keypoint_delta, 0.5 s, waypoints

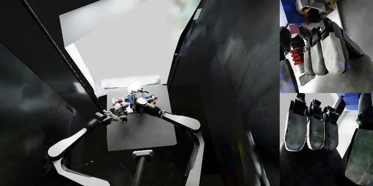R -54 1032 461, -51 86 -7, 16 2 -99, 24, tips 47 93 69, 52 45 76, 23 78 2, 36 76 -13, 48 75 -28. L -109 1054 413, 45 -3 89, 9 100 -1, 12, tips 30 -94 63, 34 -60 68, 9 -85 -1, 27 -83 -16, 40 -82 -29. Camera 1189, -2 90 43, 100 2 0

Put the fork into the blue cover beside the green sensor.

R499500500499500514506499479t500503501i500498501l500500500 L500501501502514500498482500t500497501i500502501
